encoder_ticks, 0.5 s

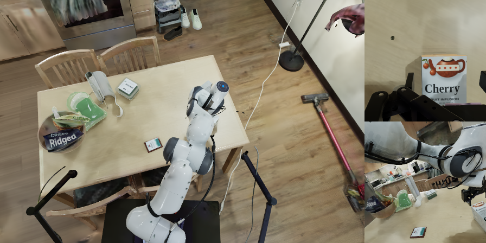R joints -26 58 7 -66 11 129 107, 752 -249 114, 19 19 -96, 67 -74 -2, 87. Camera -102 -100 1589, 46 0 -89, 0 -100 1
1747,2711,2127,1298,2169,3520,3269,87

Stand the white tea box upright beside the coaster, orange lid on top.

1747,2720,2128,1302,2170,3532,3266,88
